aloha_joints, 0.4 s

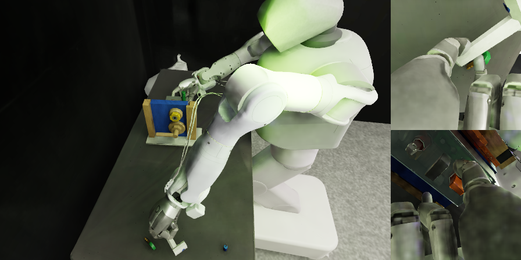R joints 37 -50 34 82 -70 -4 24, 478 -133 128, 12 92 -37, -99 14 2, 52, tips -56 -59 201, -53 -120 200, -29 -73 101, -9 -76 96, 11 -84 87. L joints 119 -20 -100 81 -20 -18 -19, 475 455 56, -14 25 -96, 77 64 5, 15, tips -42 84 193, -43 108 193, -23 80 98, -2 81 92, 15 86 84. Camera 364 727 826, 4 -70 -72, -100 -5 0
[2.080, -0.353, -1.750, 1.422, -0.348, -0.308, -0.330, 0.16, -0.042, 0.084, 0.193, -0.043, 0.108, 0.193, -0.023, 0.080, 0.098, -0.002, 0.081, 0.092, 0.015, 0.086, 0.084, 0.637, -0.865, 0.590, 1.439, -1.221, -0.078, 0.416, 0.55, -0.056, -0.059, 0.201, -0.053, -0.120, 0.200, -0.029, -0.073, 0.101, -0.009, -0.076, 0.096, 0.011, -0.084, 0.087]

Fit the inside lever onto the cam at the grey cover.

[2.100, -0.353, -1.751, 1.440, -0.347, -0.307, -0.328, 0.00, -0.042, 0.084, 0.193, -0.043, 0.108, 0.193, -0.023, 0.080, 0.098, -0.002, 0.081, 0.092, 0.015, 0.086, 0.084, 0.633, -0.879, 0.594, 1.447, -1.215, -0.076, 0.420, 0.46, -0.055, -0.061, 0.201, -0.053, -0.120, 0.200, -0.029, -0.073, 0.101, -0.009, -0.077, 0.096, 0.011, -0.084, 0.087]
